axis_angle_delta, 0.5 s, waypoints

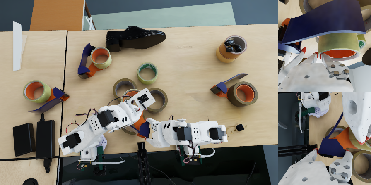R 14 -22 152, 0 52 -86, 100 -4 -2, 53. L 96 7 169, 24 -51 -82, 88 48 -4, 3. Camera 6 14 696, 26 -3 -96, -5 -100 2

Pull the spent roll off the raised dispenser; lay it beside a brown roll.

right position: -0.1 -0.3 -1.2; rotation: -1.00 0.04 0.03 9.2; gripper: 1.2
left position: -0.1 -0.3 3.7; rotation: -0.92 -0.39 -0.02 8.7; gripper: 0.0
